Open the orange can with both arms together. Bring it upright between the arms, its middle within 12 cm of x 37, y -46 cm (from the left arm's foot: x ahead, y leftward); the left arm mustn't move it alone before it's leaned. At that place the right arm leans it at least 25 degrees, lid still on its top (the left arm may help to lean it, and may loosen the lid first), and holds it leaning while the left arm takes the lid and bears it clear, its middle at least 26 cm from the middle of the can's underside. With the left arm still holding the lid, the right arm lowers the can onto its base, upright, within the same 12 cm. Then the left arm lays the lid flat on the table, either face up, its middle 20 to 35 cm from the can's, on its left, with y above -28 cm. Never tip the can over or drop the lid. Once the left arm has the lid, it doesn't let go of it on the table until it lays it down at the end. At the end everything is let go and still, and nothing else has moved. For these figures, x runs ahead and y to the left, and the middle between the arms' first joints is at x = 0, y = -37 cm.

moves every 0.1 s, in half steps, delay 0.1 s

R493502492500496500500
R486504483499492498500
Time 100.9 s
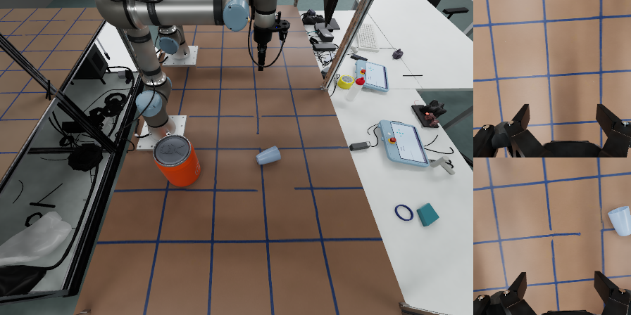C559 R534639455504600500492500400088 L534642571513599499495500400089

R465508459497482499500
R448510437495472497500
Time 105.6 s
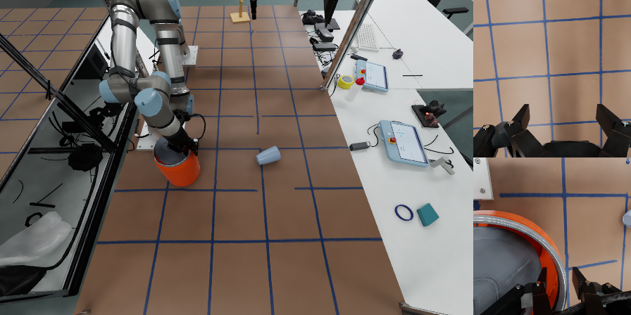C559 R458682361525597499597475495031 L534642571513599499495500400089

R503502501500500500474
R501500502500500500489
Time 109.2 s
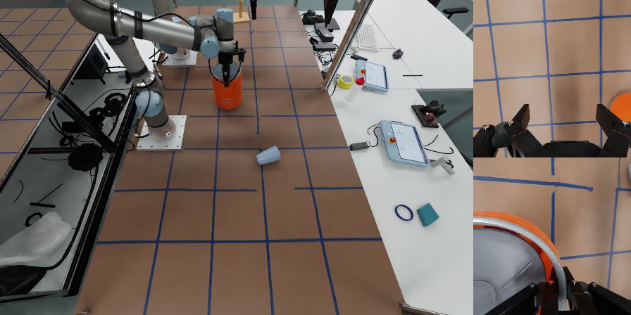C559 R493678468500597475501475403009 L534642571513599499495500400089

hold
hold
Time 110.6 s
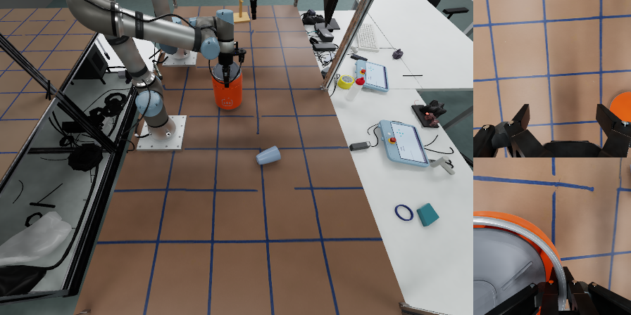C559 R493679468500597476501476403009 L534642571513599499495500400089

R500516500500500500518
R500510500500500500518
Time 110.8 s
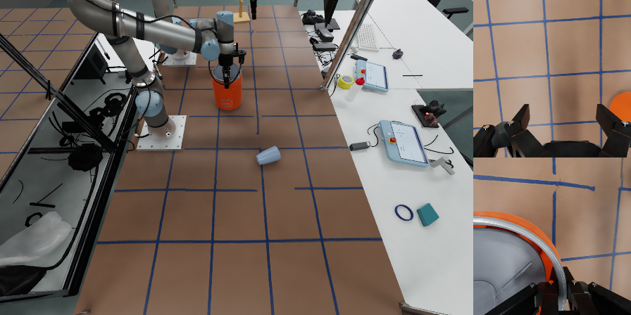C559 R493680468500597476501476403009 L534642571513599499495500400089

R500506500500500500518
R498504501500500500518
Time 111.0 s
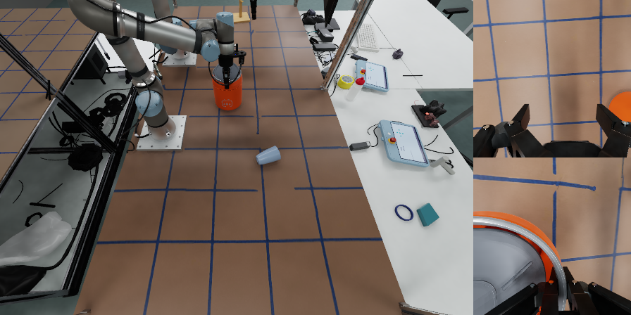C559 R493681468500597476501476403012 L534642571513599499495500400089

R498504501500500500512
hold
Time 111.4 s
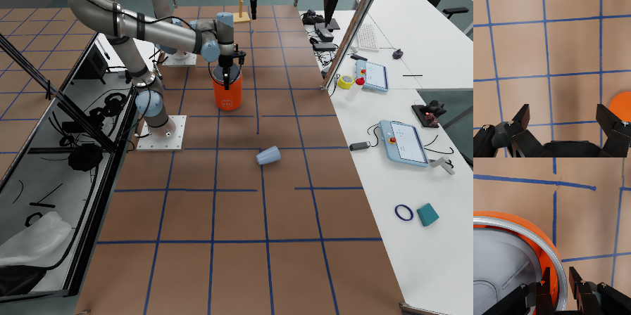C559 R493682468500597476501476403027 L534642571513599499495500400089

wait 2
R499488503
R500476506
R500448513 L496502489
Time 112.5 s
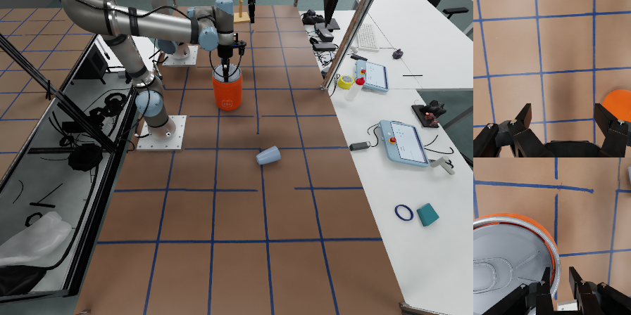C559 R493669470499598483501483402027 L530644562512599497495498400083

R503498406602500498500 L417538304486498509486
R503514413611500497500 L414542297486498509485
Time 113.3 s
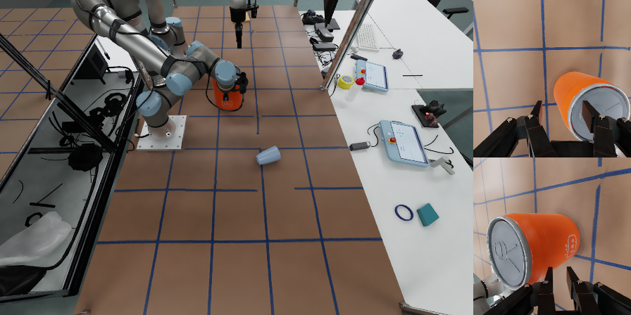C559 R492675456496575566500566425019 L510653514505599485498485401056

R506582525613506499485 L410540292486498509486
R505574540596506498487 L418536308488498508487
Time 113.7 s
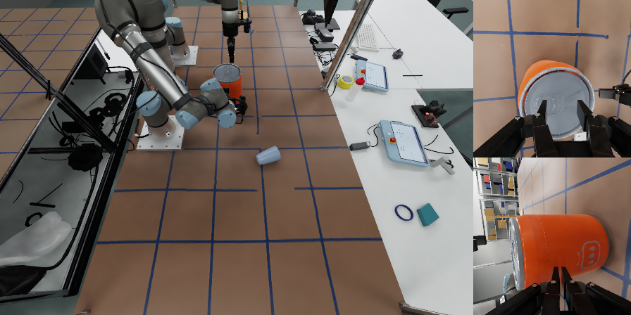C559 R493684458497542591500591458005 L501657492502598480499480402043

R501536554532504500500 L456520397493498504494
R500520546516502499500 L472512433
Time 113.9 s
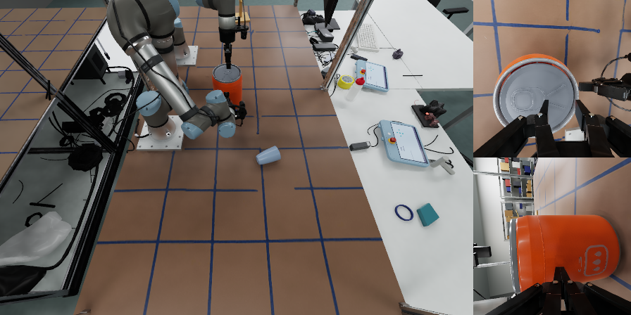C559 R493689462499526597500597474001 L496660480501597478500478403038

R500510538508502499500 L482508459
R500506525 L491504478
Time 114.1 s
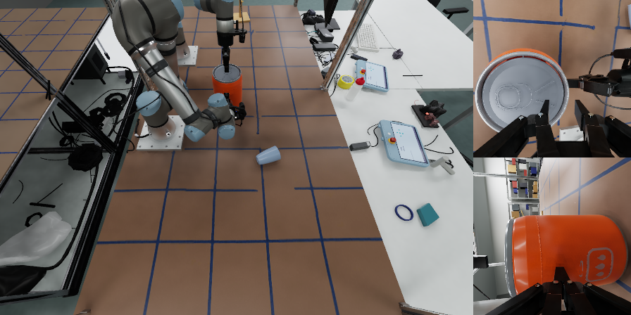C559 R493690465499522598500598478000 L494661476500597477501477403037

R501502515 L496502489
R501502508 L498500494
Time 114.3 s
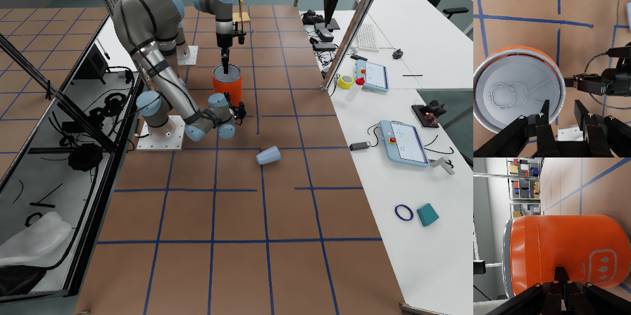C559 R493691467499521598500598479000 L493661474500597476501476403036

hold
hold
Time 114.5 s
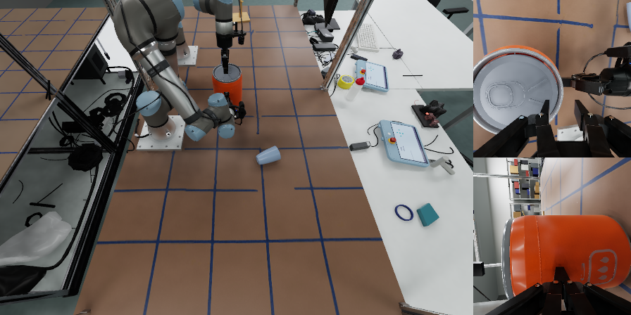C559 R493691468500521598500598479000 L493661474500597476501476403036

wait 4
L501510497
L501520497
L503546491
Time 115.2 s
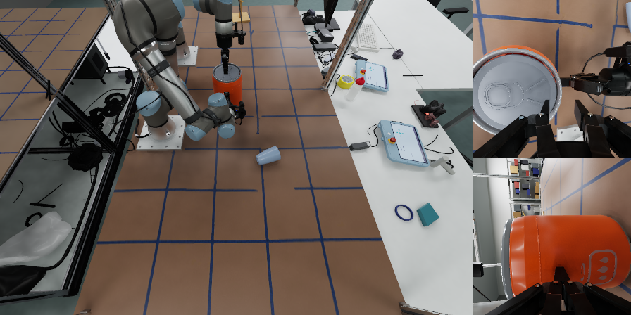C559 R493691468500521598500598479000 L493661474500597476501476403036

L502570487
L501582483
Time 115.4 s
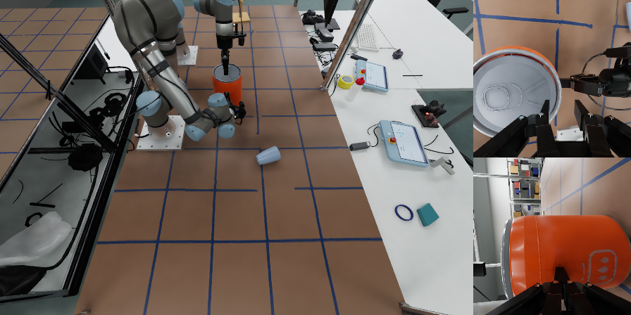C559 R493691468500521598500598479000 L493662473500597476501476403036

L500588481
L500588481
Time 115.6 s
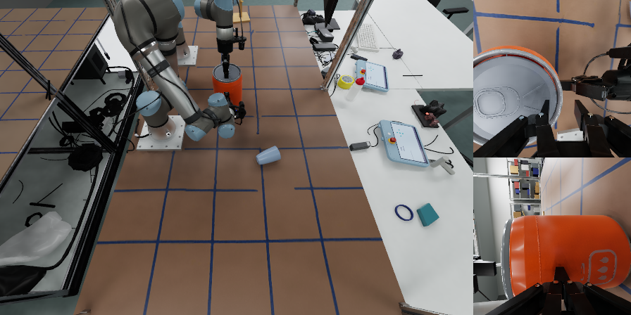C559 R493691468500521598500598479000 L494666472500597476501476403036

L500586481
L499574485
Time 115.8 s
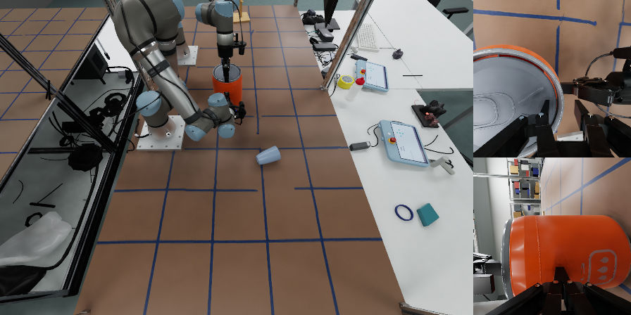C559 R493691468500521598500598479000 L494672471500597476501476403036

L498564488
L498544492500500500464
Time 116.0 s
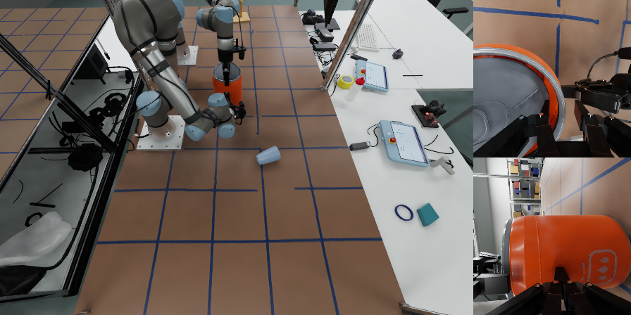C559 R493691468500521598500598479000 L494677470500597476501476403036

L499528496500500500464
L499516498500500500464
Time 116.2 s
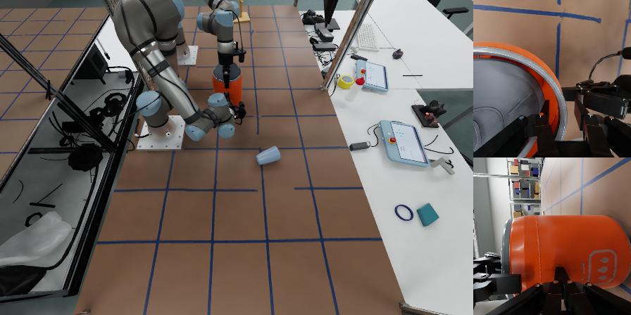C559 R493691468500521598500598479000 L494680469500597476501476403036

L498508501
L498504501500500500476
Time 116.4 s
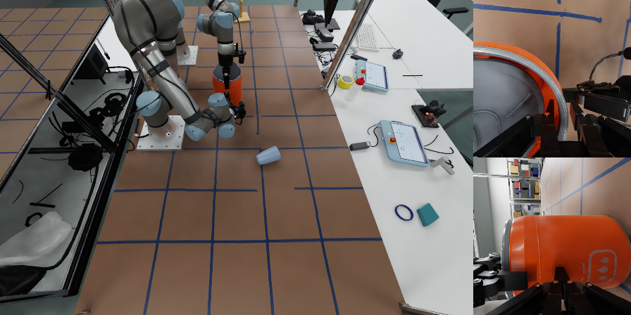C559 R493691468500521598500598479000 L494681469500597476501476403017

L498502501500500500490
L498502501500500500490
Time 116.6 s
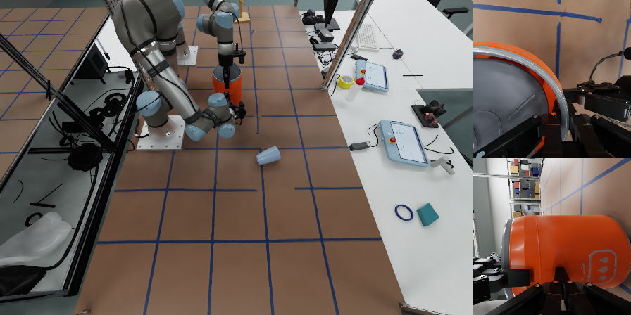C559 R493691468500521598500598479000 L494681469500597476501476403010

L498502501500500500490
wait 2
L499502503
L499502503
L499502503
L499502503
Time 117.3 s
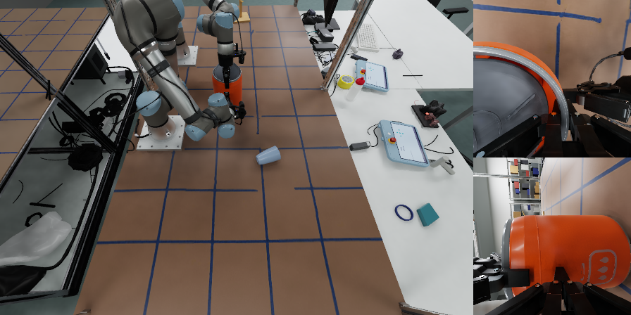C559 R493691468500521598500598479000 L494681469501597475501475403010

L499502503
L499502503
L499502503
R501498502 L499502503
R501496504 L499502503
R500492506498500501500 L497498505498500501490
R501488510496500499500 L499492509494500502490
R501478521489500499500 L499482521488500502490
R499470530485498499500 L500472532479502501490
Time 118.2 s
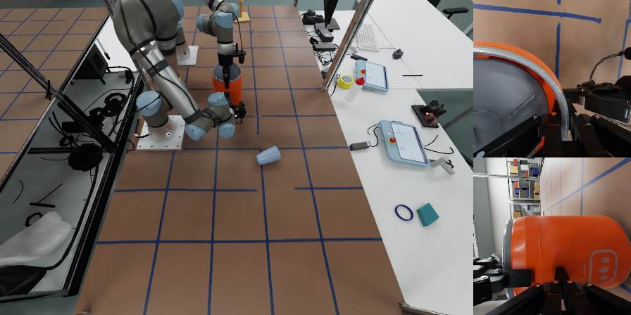C559 R493690468500521598500598479000 L494681469501597475501475403010

R499460542479500501500 L500458546470500499490
R498452551475500500500 L500450559464500499490
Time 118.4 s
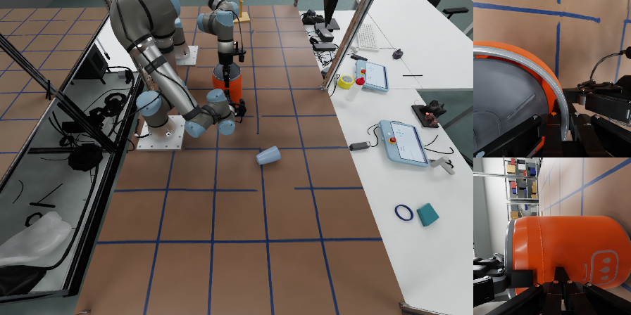C559 R493689470499524597500597476000 L494680471500596471501471404010

R498446564470500499500 L500444571456500500490
R498442572466500500500 L500440582451500499490
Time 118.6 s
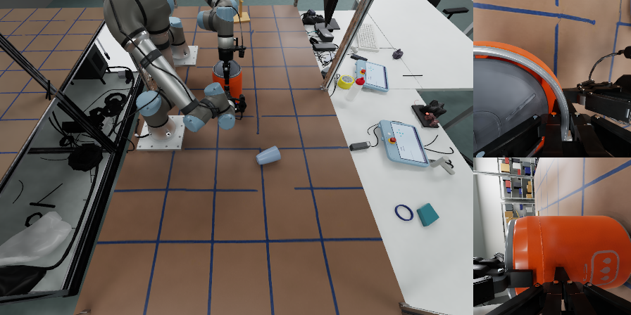C559 R493686473499529596500596471000 L494678474500594465501465407010

R498442583464500499500 L499440593447500499490
R498442589462500500500 L498442602444500497490
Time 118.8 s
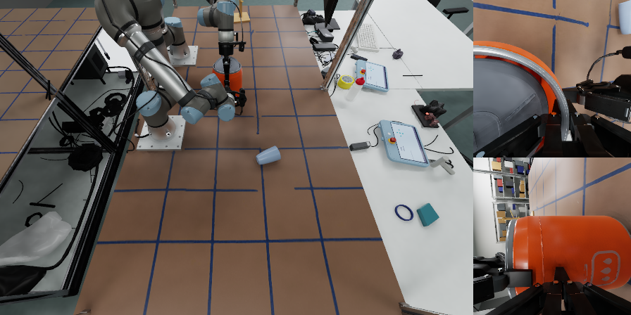C559 R493683476499534594500594466000 L494675477500591458501458409010

R498446595460500499500 L497446606444500497490
R496450598460500499500 L498452608442500498490
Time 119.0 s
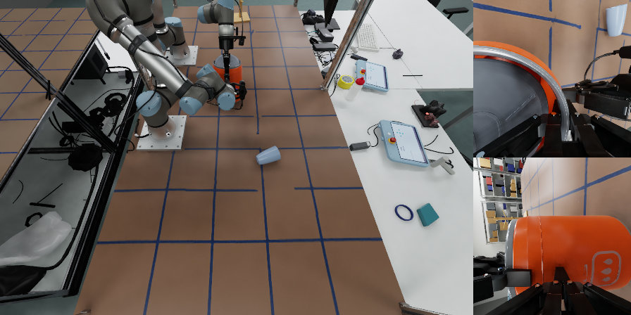C559 R493679482499543590500590457000 L494671485500584446501446416010

R498458595462500500500 L497460606445500499490
R497464594464500499500 L498466602447500499490
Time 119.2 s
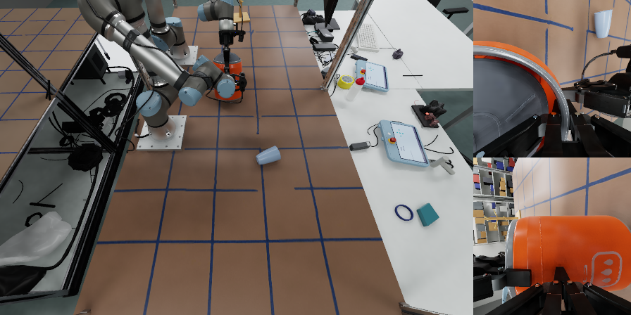C559 R493676488499551586500586449000 L494668491500577436501436423010

R496470585468500500500 L498472591453500499490
R498476577472500499500 L498478583459500497490
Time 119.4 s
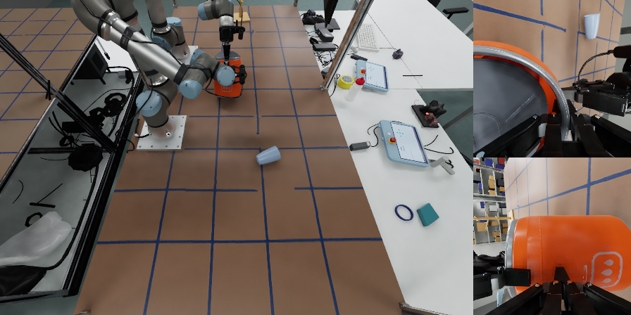C559 R493674493499557582500582443000 L494666498500569428501428431010

R497482562479500499500 L498484566468500498490
R497488549483500499500 L498490551474500498490
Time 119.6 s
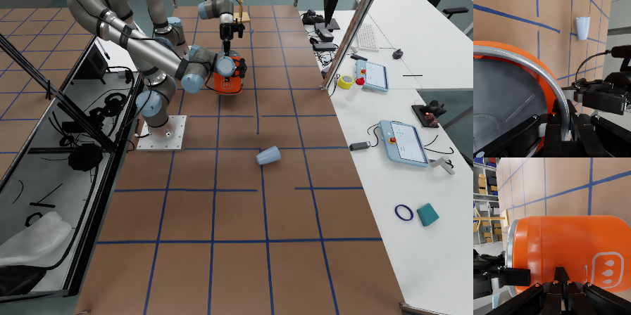C559 R493673498499562578500578438000 L494665503500563422501422437010

R498492532489500499500 L498492532483500499490
R496496520494500500500 L498494520489500499490
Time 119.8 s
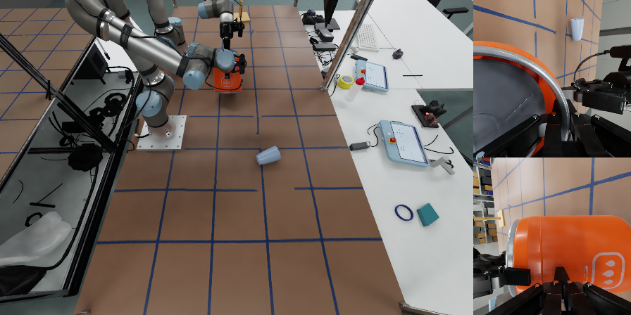C559 R493672501499565576500576435000 L494665506500558419501419442010

R497498511 L499494511492500501490
R496500508 L498492507492500501490
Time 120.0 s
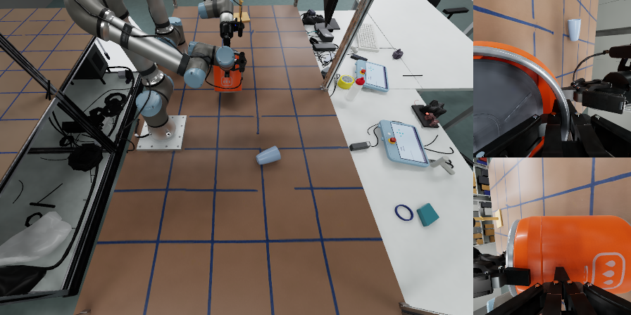C559 R493671502499567575500575433000 L494664507500556417501417444010

R497500505 L497488505491500499490
R497500503 L499484504489500499490
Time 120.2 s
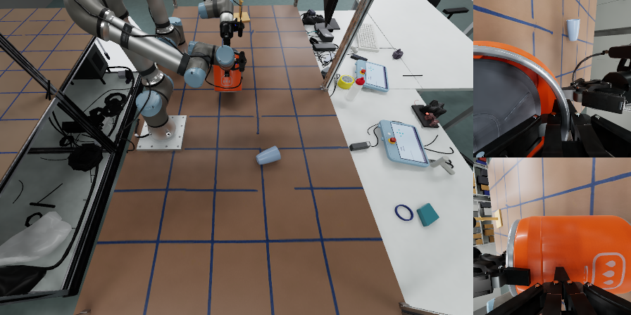C559 R493671502499567574500574433000 L494664508500555416501416445010

L500482506487500500490
L500480506487500498490
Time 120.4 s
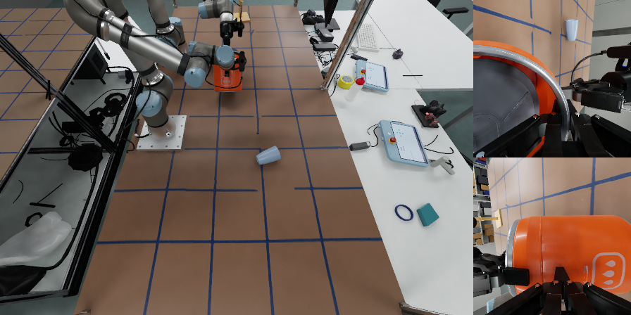C559 R493671502499567574500574433000 L493664508500553415501415447011

L500480506485500499490
L500478506485500499490
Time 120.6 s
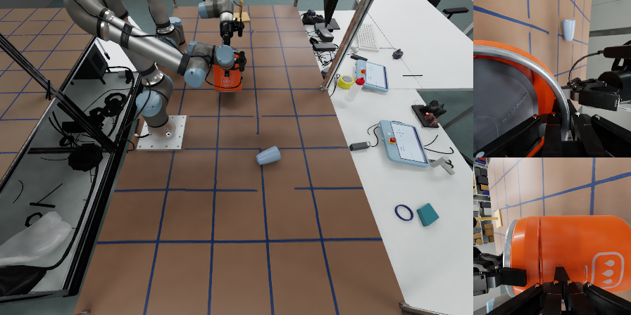C559 R493671502499567574500574433000 L494663509500551414501414449011

L499482511496500499490
L498482513506500500490
